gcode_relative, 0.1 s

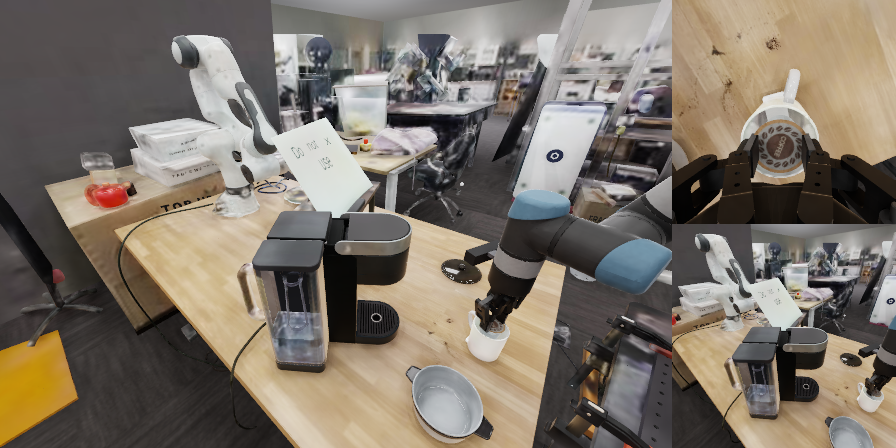R 379 83 101, 1 0 -100, -26 -97 0, 35. Camera 266 594 594, 69 -52 -50, -61 -79 -3

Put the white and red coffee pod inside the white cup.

G91 G1 X0.0 Y0.0 Z0.0 A0.0 B0.0 C0.0 S7.7
